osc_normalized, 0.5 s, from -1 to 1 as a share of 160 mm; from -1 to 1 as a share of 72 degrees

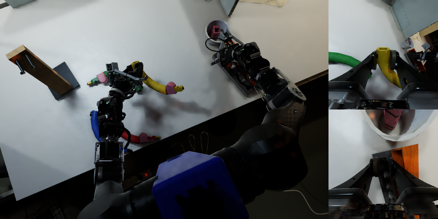R 332 -353 38, 42 2 -91, 4 -100 0, 24. L 393 -9 129, 62 -65 -44, -37 -74 56, 30. Camera 93 12 919, 14 -6 -99, -41 -91 0

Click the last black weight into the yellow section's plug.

[0.001, -0.007, 0.058, 0.003, -0.005, 0.001, 1.00, 0.000, 0.000, 0.000, 0.000, 0.000, 0.000, 1.00]
